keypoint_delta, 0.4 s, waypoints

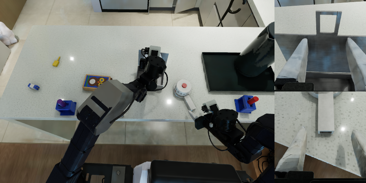R 266 654 220, -28 59 75, 94 0 35, 58. L 72 555 444, 15 27 95, 99 0 -15, 47. Camera 691, 0 90 43, 100 0 0

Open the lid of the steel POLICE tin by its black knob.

R498505506504498502496498499 L499499495505499500496499501
